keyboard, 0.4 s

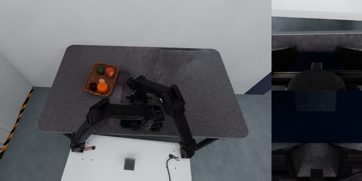R 32 932 472, 2 100 -6, -100 3 4, 40. L 70 931 293, -1 100 0, -100 -1 5, 87. Camera 946, 1 85 53, 100 -1 0

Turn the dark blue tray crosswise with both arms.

R> s1 x1 L> d2 s2 q1
